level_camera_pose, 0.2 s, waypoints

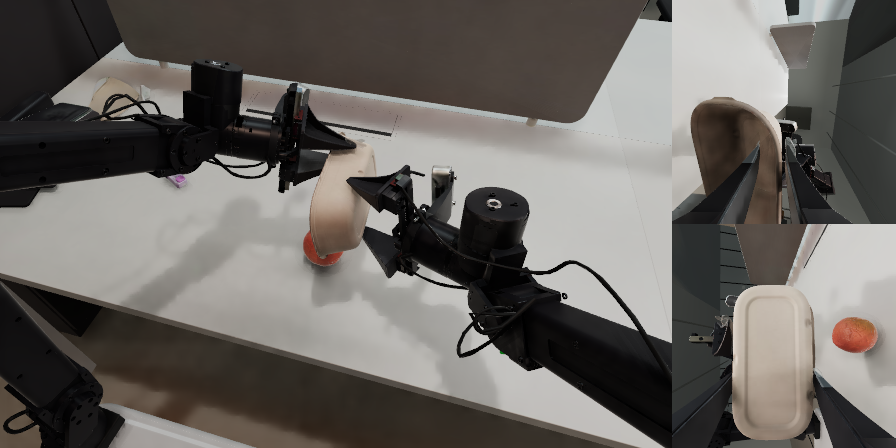R 32 409 372, -73 17 66, 17 98 -6, 87. L 11 372 443, 98 18 -2, 18 -98 -2, 29. Camera 612, 0 76 65, 100 0 0
R508602343427517566517598494087 L503593361598518498518402498029

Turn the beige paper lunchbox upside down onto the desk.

R508602343427517566517598494082 L496592361598518499518402497030
